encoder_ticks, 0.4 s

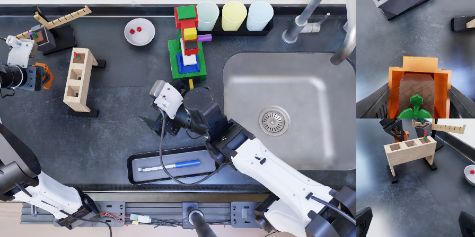R joints 42 78 44 6 -16 -10, 279 66 171, 43 77 -47, 87 -49 0, 94. L joints 30 107 81 -47 19 39, 385 409 86, 38 -13 -91, -19 -98 6, 54. Camera 60 0 885, 24 0 -97, 1 -100 0
2529,2939,2553,2115,1867,1937,94,2394,3263,2972,1513,2261,2487,54

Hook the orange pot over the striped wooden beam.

2529,2939,2553,2115,1867,1937,94,2310,3285,3193,1337,2201,2247,13
